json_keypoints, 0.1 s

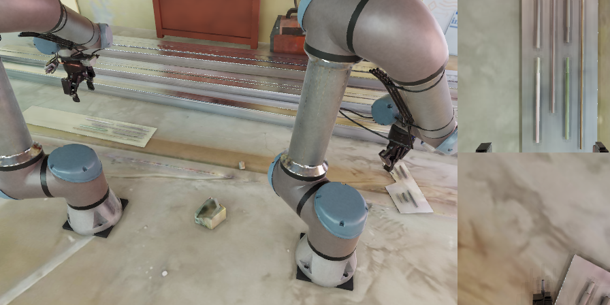R 373 -523 35, -1 0 -100, 67 -75 -1, 3. L 431 596 118, -1 0 -100, -100 7 1, 88. Camera -533 -204 795, 74 18 -65, 23 -97 0
{"right": {"points": [373.8, -523.4, 154.9, 365.4, -514.4, 35.0, 380.5, -531.3, 34.9]}, "left": {"points": [431.2, 596.2, 237.6, 376.8, 599.5, 117.9, 484.2, 591.9, 117.2]}}

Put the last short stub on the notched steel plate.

{"right": {"points": [300.5, -595.9, 153.1, 296.4, -586.0, 33.2, 303.3, -604.7, 33.1]}, "left": {"points": [431.0, 596.1, 237.4, 376.8, 599.5, 117.7, 484.1, 591.8, 117.2]}}
